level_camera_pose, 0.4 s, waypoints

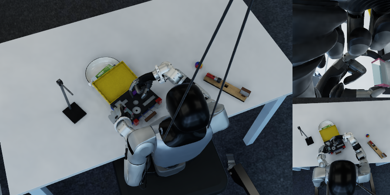R -32 1136 675, -28 -12 -95, -94 21 25, 32, tips -39 72 130, -38 117 130, -32 75 77, -47 78 73, -57 80 60. L -79 1244 657, 55 70 46, -67 4 74, 43, tips 11 70 134, 9 127 131, 14 82 77, 29 84 75, 42 84 66. Camera 1305, 0 86 51, 100 0 0
R492784419472488405406521525032t500500500i500500500m500500500r500500500l500500500 L480811414555570546433504574043t500500500i500500500m500500500r500500500l500500500

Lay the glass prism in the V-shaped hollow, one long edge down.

R492784419472488405406521525037 L480813414555571544434504575000
